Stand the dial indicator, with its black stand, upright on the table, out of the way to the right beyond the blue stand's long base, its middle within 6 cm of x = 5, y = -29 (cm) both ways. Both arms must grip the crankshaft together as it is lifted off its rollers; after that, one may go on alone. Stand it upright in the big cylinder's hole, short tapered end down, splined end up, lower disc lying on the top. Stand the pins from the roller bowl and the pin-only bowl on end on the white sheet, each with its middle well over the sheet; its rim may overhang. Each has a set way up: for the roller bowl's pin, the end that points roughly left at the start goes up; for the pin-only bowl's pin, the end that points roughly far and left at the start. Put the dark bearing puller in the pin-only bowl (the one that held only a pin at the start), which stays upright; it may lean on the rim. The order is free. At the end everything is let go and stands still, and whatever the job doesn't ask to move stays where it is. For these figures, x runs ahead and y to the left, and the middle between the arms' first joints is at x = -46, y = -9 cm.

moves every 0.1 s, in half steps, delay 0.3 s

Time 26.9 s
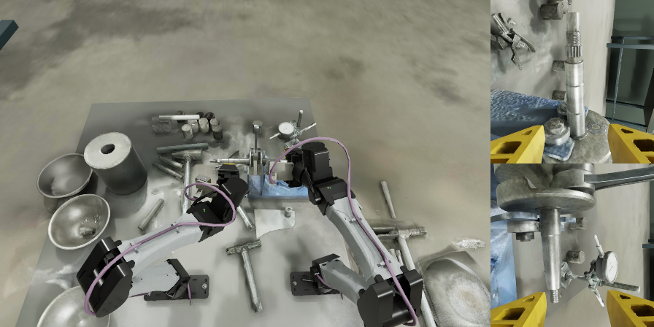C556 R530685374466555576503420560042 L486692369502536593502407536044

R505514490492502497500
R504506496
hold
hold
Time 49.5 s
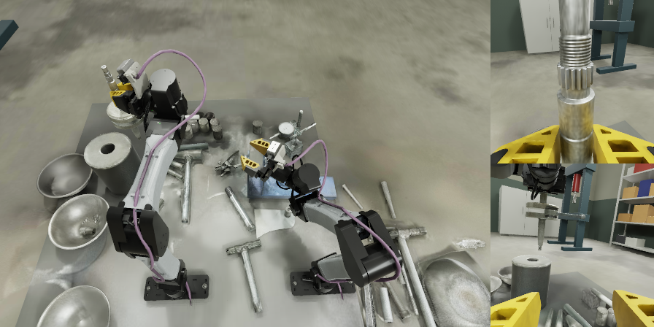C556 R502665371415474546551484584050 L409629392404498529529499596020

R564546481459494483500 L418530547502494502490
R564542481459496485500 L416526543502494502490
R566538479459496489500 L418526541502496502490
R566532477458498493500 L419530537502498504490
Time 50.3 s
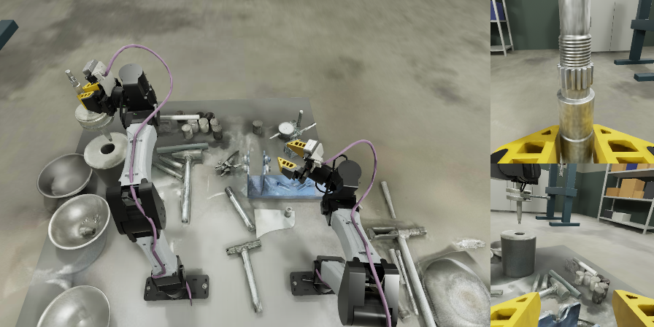C556 R529664368418490557557485580050 L382634393400497504504498600020

R538514481468500503500 L453520540502510504490
R524510482471498506500 L464522541502514504490
R518512481471498506500 L472524542500516504490
R515512483473498508500 L484522547498518502490
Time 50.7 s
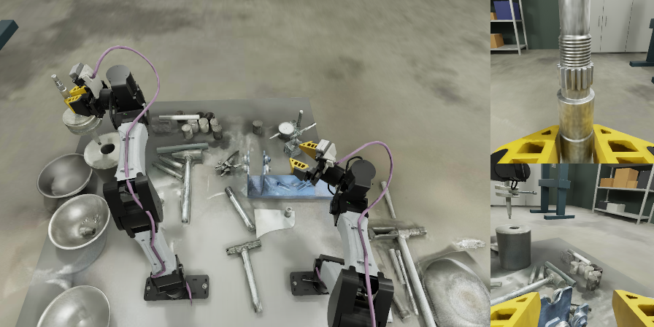C556 R536664367420494560561488579050 L375635392400497497497498600020

R517510483473500508500 L490522549498520502490
R515510483475498508500 L492522550498520502490
R511508485475498508500 L492522551498522502490
R511508485475498510500 L494522550498522502490
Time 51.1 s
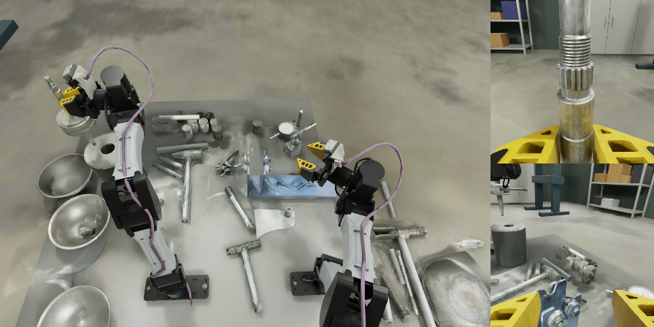C556 R540664366422496563563490577050 L372635390400496493494497600020

R509508485477498510500 L494516546498522502490
R509506485477498510500 L497506536500520504490
R503508486477496510500 L500496524500516502490
R497508486477494510500 L501492510500510502490
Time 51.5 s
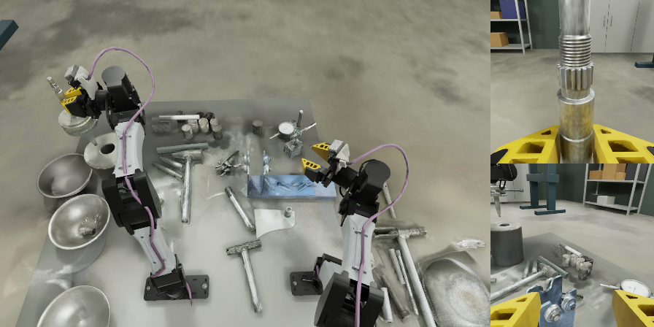C556 R543663366424497565565491575050 L371639394400496496496498600020

R495508488479494510500 L502492502
R495508488479494510500 L502490494
R495508488481496508500 L501490490
R495508488481496508500 L501490490
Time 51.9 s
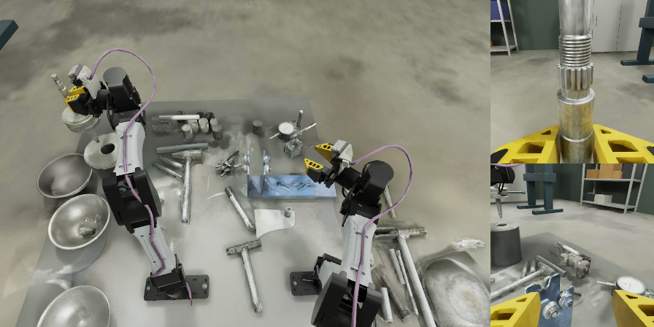C556 R544663366425498566566492575050 L371640398400496504504499600020

R495508490481496508500 L501490490
R496514496481496508500 L501492490
R500518500481498508500 L501492490
R500518500483500507500 L501492490
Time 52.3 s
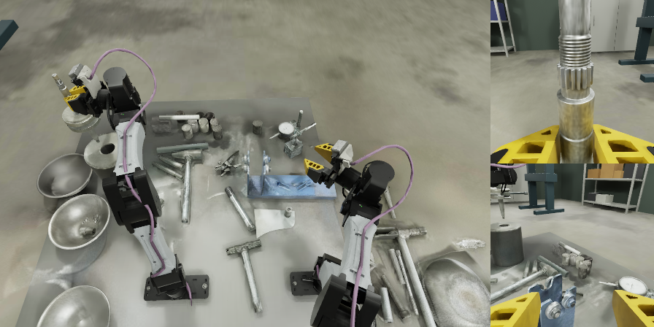C556 R544662364424498565565493576050 L371640398400496505505500600020

R502514502488500505500 L501492490
R502510502494500503500 L501492490
R502504502 L501492490
L501492492
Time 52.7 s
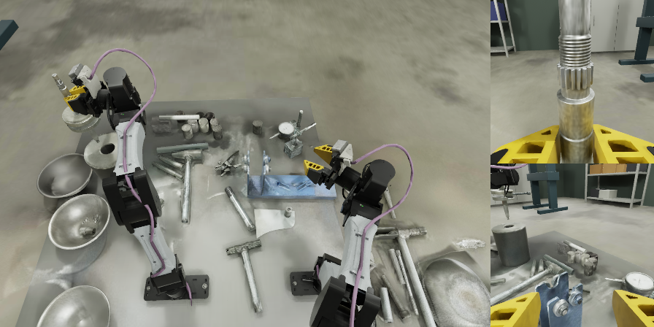C556 R544664364423500564564500577050 L371640398400496505505500600020

L502492494
L502492494
L502492496
L502492496
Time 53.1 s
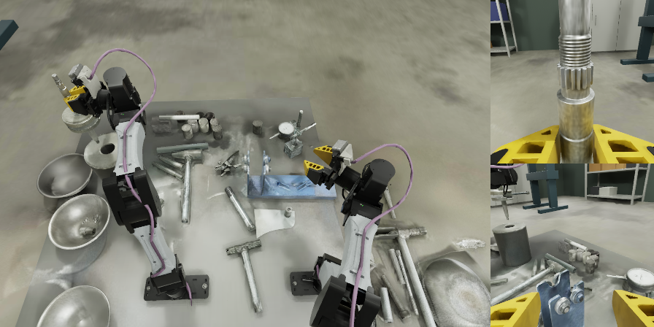C556 R544664364423500564564501577050 L371640398400496504504500600020

L502492496
L500492496
R500504500 L500492496
R500506500 L502492496
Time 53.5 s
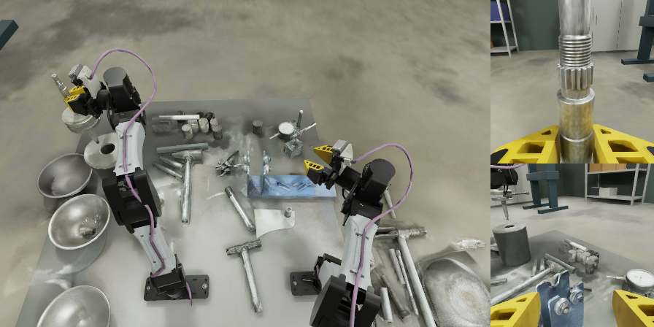C556 R544664364423500564564500577050 L371640398400496503503500600020

R500506500 L502492496
R500506500 L502492496
L500492496
L500494498
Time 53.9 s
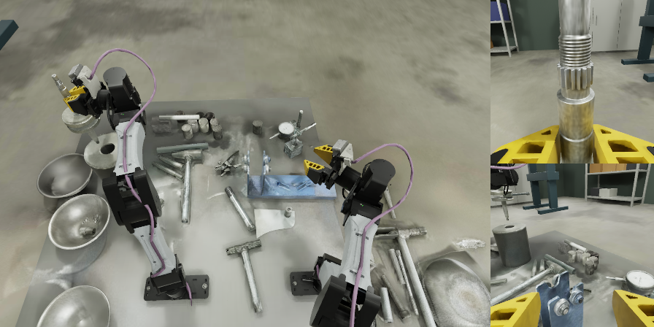C556 R544664364423500564564500577050 L371640398400496503503500600020

hold
hold
hold
hold
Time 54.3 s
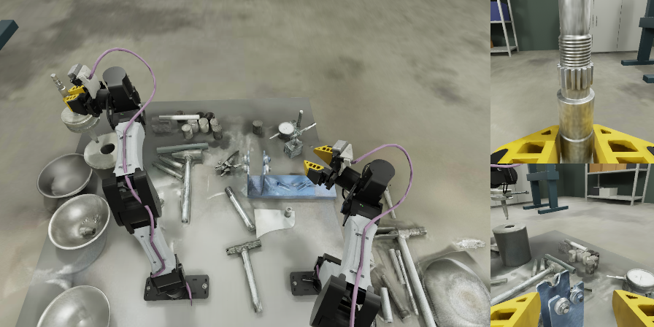C556 R544664364423500564564501577050 L371639397400496503503500600020

L506508500500500498490
L512516499500500496490
L514524497499500492490
L518532496497500490490
L516548497497500492490
L512560497499498494490
L506572499
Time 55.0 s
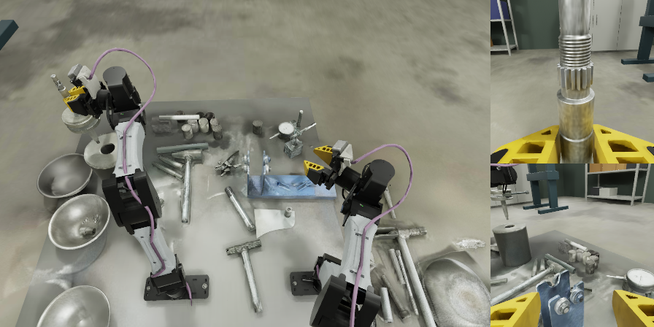C556 R544664364423500564564501577050 L372639396400498504504500600020

L500576500
L498582500
L498584498506494500490
L500586494510494503490
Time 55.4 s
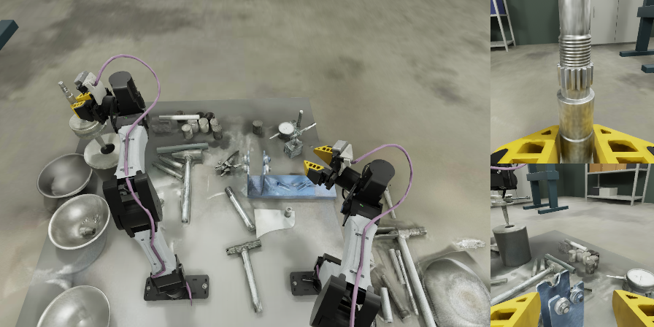C556 R544664364423500564564501577050 L374648396400501506506504600020

L499586490510492503490
L499570490512490503490
L499554490510490503490
L497542494512490503490
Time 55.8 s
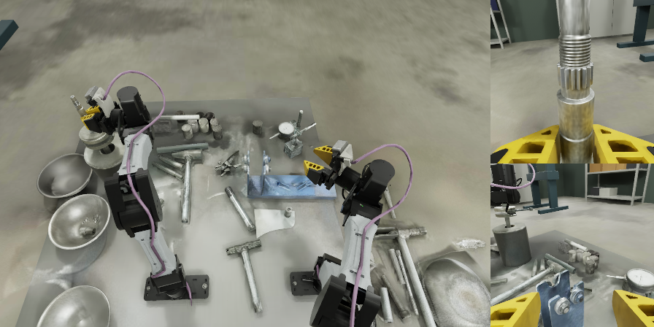C556 R544664364423500564564501577050 L374662397400502508508505600020

L497546494510488503490
L496550496506488500490
L496556498500490500490
L496560498498490500490
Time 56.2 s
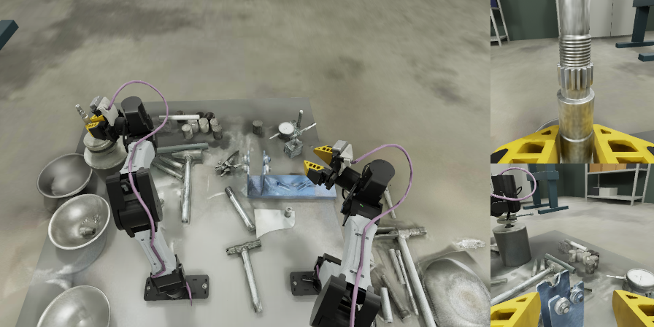C556 R544664364423500564564501577050 L374666396400500509509501600020

L496564500498490500490
L496560500496490498490
L496554502496490498490
L496552504496490498490
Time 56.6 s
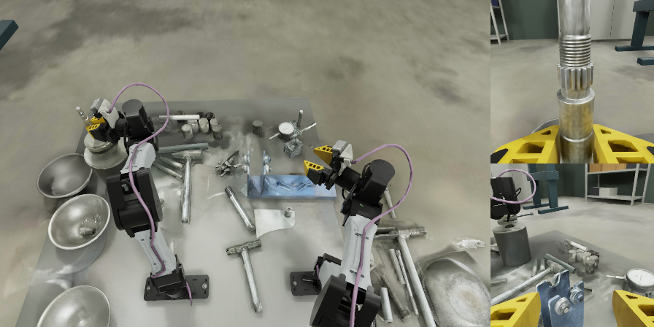C556 R544664364423500564564501577050 L375667395400500508508499600020

L496552504496490498490
L496552504496490498490
L496554504496490498517
L496554506496492498517
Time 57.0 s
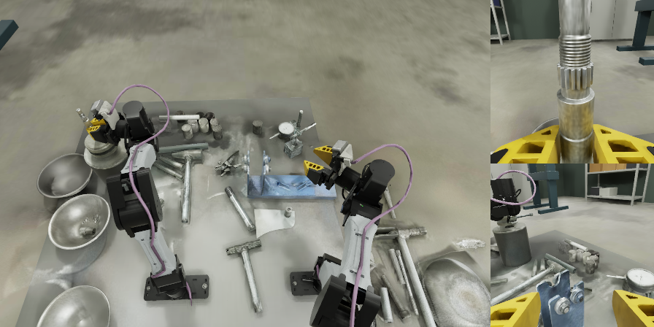C556 R544664364423500564564501577050 L375668395400500507507499600020

L498548506496494498535
L497594512465496491521
L494632522443498485510
L493650532431500484500
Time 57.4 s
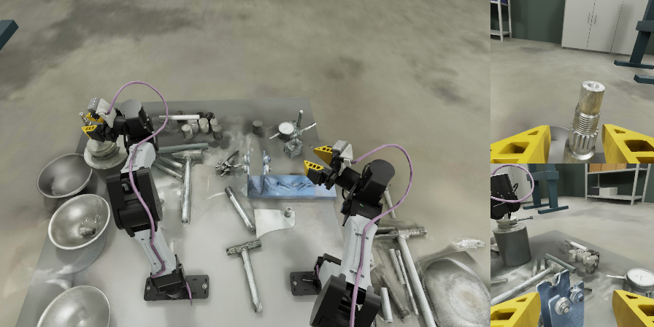C556 R544664364423500564564501577050 L375657393400493503505474597046

L493654534427500482500
L493656534425500482500
L493656534425500482500
L493646534427500484500
